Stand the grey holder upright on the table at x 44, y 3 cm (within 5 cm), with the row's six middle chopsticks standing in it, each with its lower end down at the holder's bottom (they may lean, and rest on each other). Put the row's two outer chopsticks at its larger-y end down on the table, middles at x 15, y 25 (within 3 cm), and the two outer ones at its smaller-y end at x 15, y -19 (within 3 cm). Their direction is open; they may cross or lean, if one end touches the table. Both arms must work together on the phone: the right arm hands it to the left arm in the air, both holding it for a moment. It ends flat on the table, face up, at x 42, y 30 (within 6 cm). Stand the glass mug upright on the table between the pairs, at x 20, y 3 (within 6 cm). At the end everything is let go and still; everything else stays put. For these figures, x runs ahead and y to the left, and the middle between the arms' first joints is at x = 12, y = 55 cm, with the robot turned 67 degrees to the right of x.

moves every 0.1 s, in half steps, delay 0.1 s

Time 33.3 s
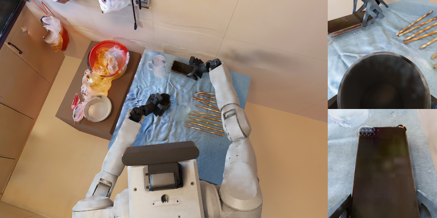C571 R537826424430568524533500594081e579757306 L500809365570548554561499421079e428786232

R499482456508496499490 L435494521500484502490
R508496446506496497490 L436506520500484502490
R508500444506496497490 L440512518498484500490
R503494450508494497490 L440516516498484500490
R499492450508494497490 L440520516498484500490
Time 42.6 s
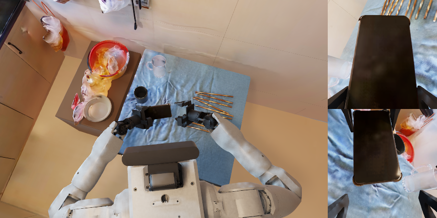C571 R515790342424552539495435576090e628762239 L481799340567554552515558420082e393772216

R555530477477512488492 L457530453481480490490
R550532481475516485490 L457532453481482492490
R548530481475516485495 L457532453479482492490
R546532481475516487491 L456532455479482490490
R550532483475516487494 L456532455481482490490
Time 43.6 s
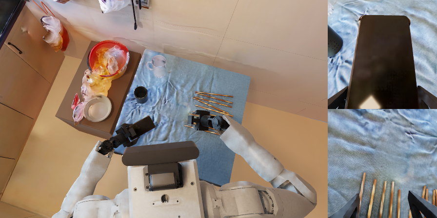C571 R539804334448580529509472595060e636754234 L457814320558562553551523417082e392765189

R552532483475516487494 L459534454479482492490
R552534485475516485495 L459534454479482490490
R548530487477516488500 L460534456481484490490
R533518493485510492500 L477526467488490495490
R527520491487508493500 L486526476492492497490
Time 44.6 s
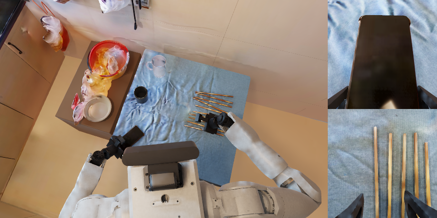C571 R556815328466593511526498597051e639751236 L444827306554568550568501426082e395761176

R504518496496502500500 L500516496
R504518496 L500516498
R504518496 L500516498
R502518498498500498500 L500514500498500498490
R500514498e488514495 L500510500
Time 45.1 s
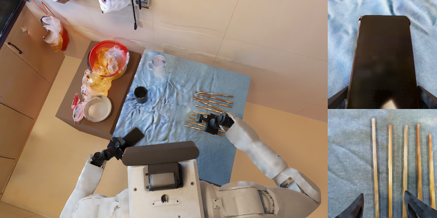C571 R558819328467594510527499596051e638751235 L444831305554568550568501426082e395761176

R498508498e489514493 L500506502
R496502500 L500506500
L500506500
L500506500
L500506500
L500506498
L500506498
L500506498
R502520500 L500506500498498500514
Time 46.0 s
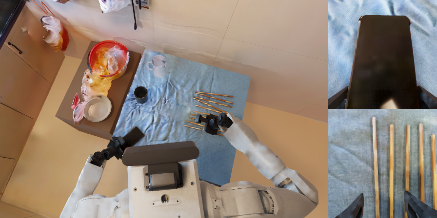C571 R557820328467594510527499596051e637753235 L444831306555567550567500426082e396762176

R502538500498502502500 L500506498498498500509
R502546498 L500480498500500500508
R498544496 L498456498
R496536496 L500434498504496496500
R498528500 L496430498509492493500
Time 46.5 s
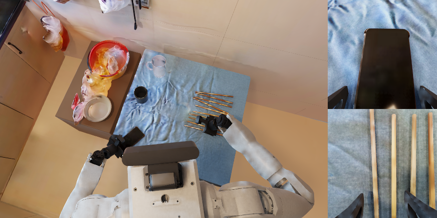C571 R558829328467594509528501596051e634756234 L444824308554565553568502427088e396761175

R498518500 L501436488511490487500
R498514500 L503436486516486486500
R498508500 L503454488511488489500
R498508500502500498480 L503452488511490487500
R498508500502500498480 L498440496516486486500
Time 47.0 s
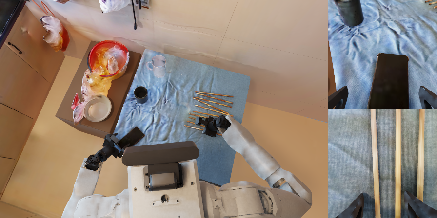C571 R558832327466594507528502596046e633757233 L443808308554553565576503435088e401758166

R502508504504500498491 L496448498513488489500
R503508508504502498470e489510493 L503452490511490487500
R503508508504502498470e489512493 L501444492514488485500
R503508508504502496484 L499450494511488487500e553502469
R506482505502500498490 L503450494511490487500e559506472
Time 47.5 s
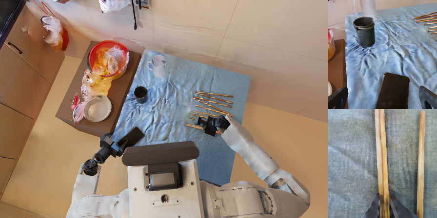C571 R557832328466594508528502596012e632758233 L441793309551538577583503444088e409757159

R506460503502500498490 L498442498516486486500
R500458496500498500490 L500462496509490491500
R500466496 L503492494
R501478494 L500504496
R499480490 L500504496e522506498
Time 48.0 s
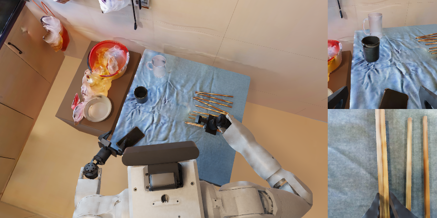C571 R558827329467594512528498596012e633757233 L442783309548526584587500450088e419758155

R497476492 L498504496e526508499
R499478492e499502494 L498504498
R499482492e497504494
R497490492
R493494491 Le516506500
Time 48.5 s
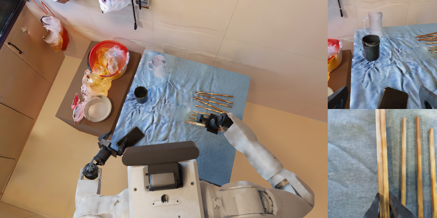C571 R559823330468594511528498596011e634756233 L442783308548527584587500450088e421759154

R495494491 Le516506500
R495494491
R495494491
R495496491
R497498494
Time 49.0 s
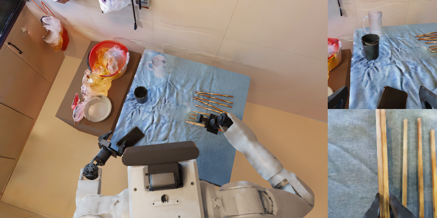C571 R559823329467594511527499596011e634756233 L442784308548527583587500450088e423759154

R498498496
R498498496
hold
hold
hold
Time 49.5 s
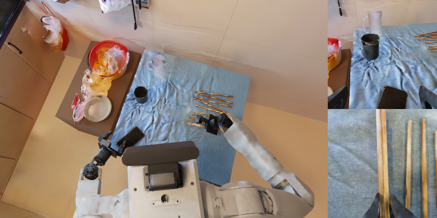C571 R558823328467594510527500596011e634756232 L442784308548527583587500450088e423759154

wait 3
R477500488
R453502473
R435500465500500502490
R430502461
R435500467
R437500467500502500490e462534482
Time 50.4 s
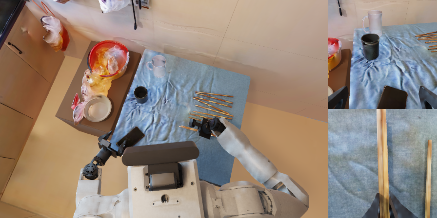C571 R547823321467594509528501596011e630760230 L442784308548527583587500450088e423759154

R435500467e458536480
R429500463
R432502461
R435500465
R437500469e426546454
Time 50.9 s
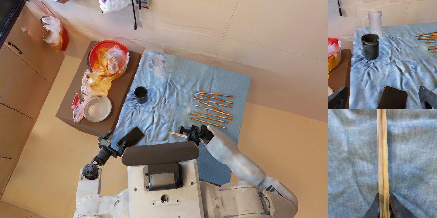C571 R532824312468594509529501596011e621767226 L442784308548527583587500450088e423759154

R435498467e400556433
R449502471e416544439
R449512469e429532450
R456516477
R462516480
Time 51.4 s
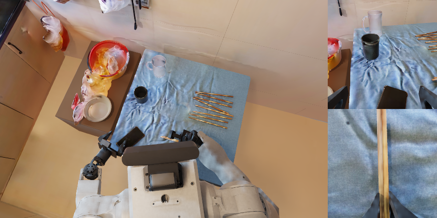C571 R520824306467594509529501596011e605776216 L442784308548527583587500450088e423759154

R477512488e453514469
R488514495e446516462
R483520492
R481522488
R491518493e455508469
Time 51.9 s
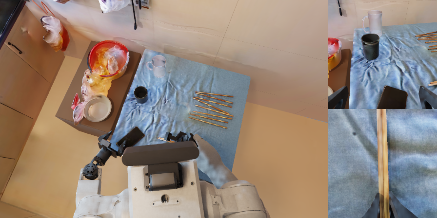C571 R516827304467594510530500596011e595779210 L442784308548527583587500450088e423759154

R494516495e444510462
R485516490
R481516488
R490512495e455506473
R498508498e460504476
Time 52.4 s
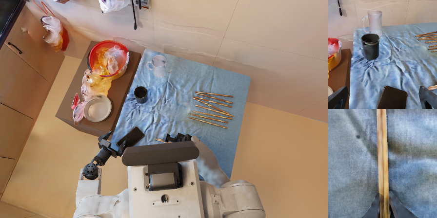C571 R514830303467594510529500596011e587780204 L442784308548528583587500450088e423759154

R490504495
R489502493
hold
hold
hold
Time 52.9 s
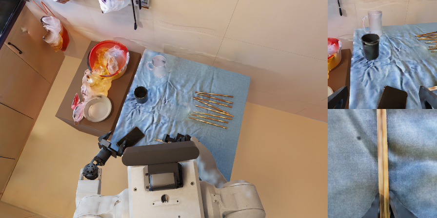C571 R513831303467594510529500596011e582781202 L442784308548528583587500450088e423759154

hold
hold
R500500500500502500518
R500500500500502500518
R498500500500500500515
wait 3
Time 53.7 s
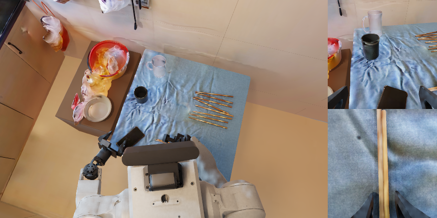C571 R513831303467594510529500596027e582781202 L442784308548528583587500450088e423759154

hold
R500472500
R502446500
R514438518e484506502
R525444533e473510509
R529466553
R532482558
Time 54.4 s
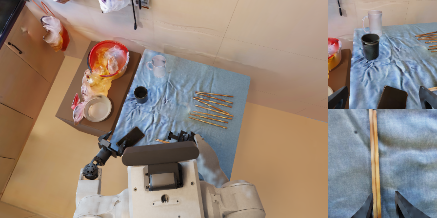C571 R518822306468594509530501595027e581782203 L442784308548528583587500450088e423759154

R540490560502500500506e492512539
R552496564502500498506e494512542
R542496559502500500505
R534494558
R538492560
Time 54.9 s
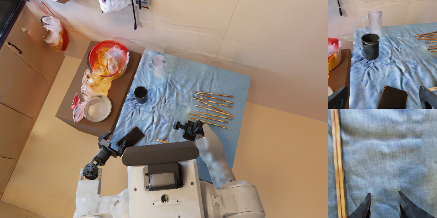C571 R528820319467594510530500595034e581784213 L442784308548528583587500450088e423759154

R546492563
R550492563502500498505
R546494561500498498505
R542494559500498500505e538494558
R546492563e544490559
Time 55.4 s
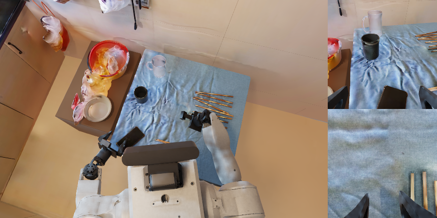C571 R537819333466594509529502596038e584785225 L442784308548528583587500450088e423759154

R554492564
R552492564
R546492561502500498505
R544492561502500498505e544480557
R546490561500500500505e554476560
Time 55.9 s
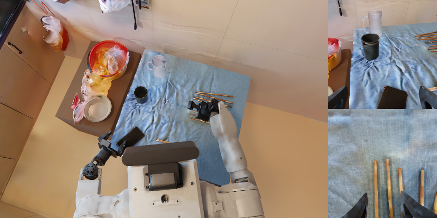C571 R548818347466594509529501596043e591783238 L442784308548528583587500450088e423759154

R558490564
R554490564
R546490561
R542492561e538472556
R544492561e544468557
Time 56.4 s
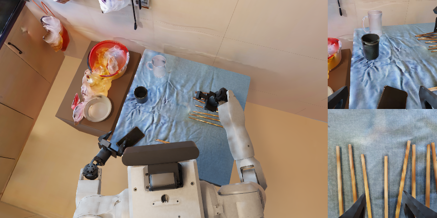C571 R559817361466594509529501596046e598779251 L442784308548528583587500450088e423759154

R560488564
R558486564
R530490539
R523492533502498500500e525478531
R525496533e529474531
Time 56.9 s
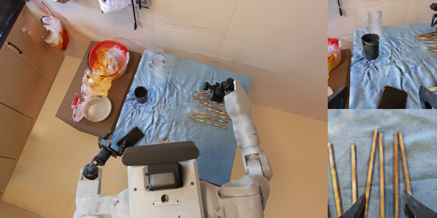C571 R568816374466594509529501596046e603774262 L442784308548528583587500450088e423759154

R535498534
R527492531
R514500522
R509510513
R507516507e513490507
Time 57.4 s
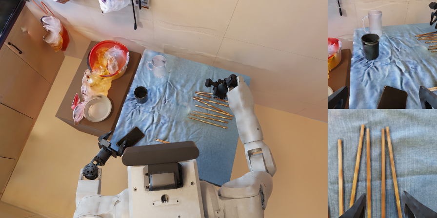C571 R573817379467594509528501596046e607770267 L442784308548528583587500450088e423759154

R503512506e515488508
R509508507
R513508511
R509508511
R503504506
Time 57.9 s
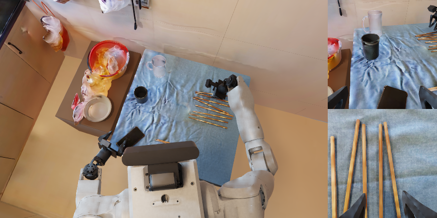C571 R574821380466594508528501596046e608769268 L442784308548528583587500450088e423759154

R500500504
R500498504
R500498504
hold
hold
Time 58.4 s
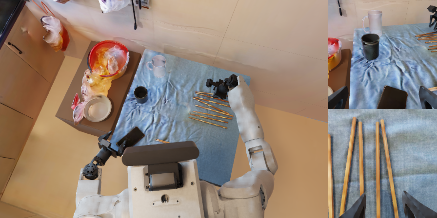C571 R574821381466594509528501596046e608769269 L442784308548528583587500450088e423759154

hold
R501518506500502498500
R501538512
R501546508
R490546499498502502500
R492536497
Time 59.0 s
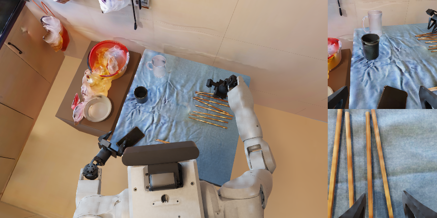C571 R576827383468594510529500596046e606770270 L442784308548528583587500450088e423759154

R494530497
R496522498
R496518498
R496512498500498500486
R496512498500500500486
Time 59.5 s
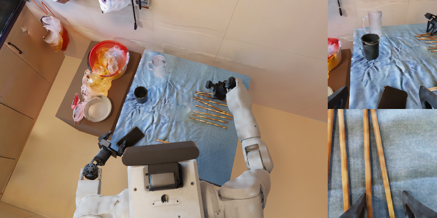C571 R576832383467594509530501596043e604771270 L442784308548528583587500450088e423759154

R496510500500500500461
R498510502502502498469
R500512502502502498483
R500510502502502498490
R498508502502500498490
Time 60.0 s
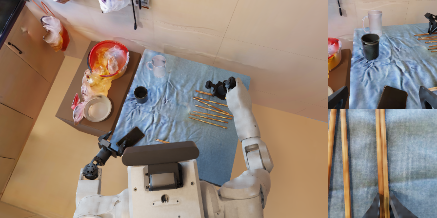C571 R575832383467594509529501596012e604771270 L442784308548528583587500450088e423759154

R498510502502500498490
R500488502
R500466502
R500452500
R500444498
R506468499
R506488499
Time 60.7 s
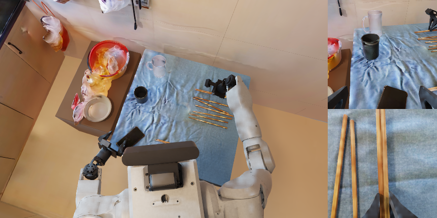C571 R574825383467594510528500596011e605770270 L442784308548528583587500450088e423759154

hold
hold
R500502496
R500502496
hold
R480502518
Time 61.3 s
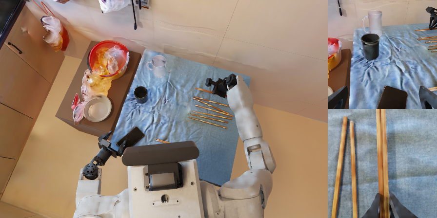C571 R574823383467594510528499596011e605770271 L442784308548528583587500450088e423759154

R458502536
R445496551
R432492555
R432496553
R434496554
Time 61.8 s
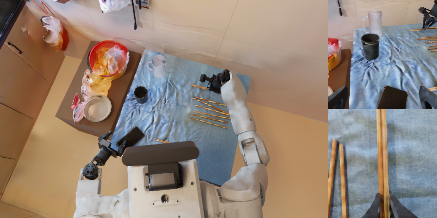C571 R565824391468594509528500596011e599769278 L442784308548528583587500450088e423759154

R438498552
R437498550
R456494534
R463502528
R469514527
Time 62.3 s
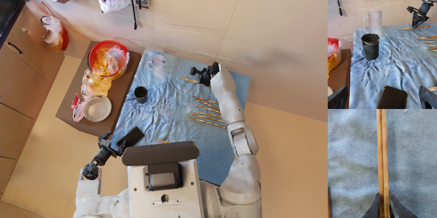C571 R552824402467594510528500596011e588768289 L442784308548528583587500450088e423759154

R469520525
R472510517
R475508511
R485514511
R487514509
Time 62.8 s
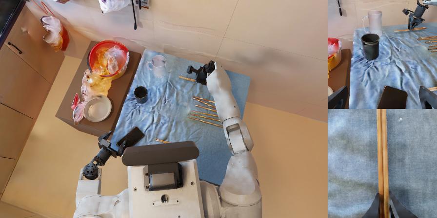C571 R549828405468594510530500595011e583767293 L442784308548528583587500450088e423759154

R487516505
R485514505
R485512507
R485510507
R487508507
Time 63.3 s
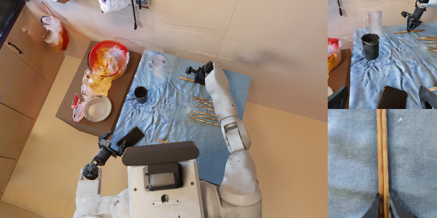C571 R547832407468594510530500595011e580766295 L442784308548528583587500450088e423759154

R490506503
R492504501
R492504499
R492504499
R492504499
R492504499
R494504499
R494504499
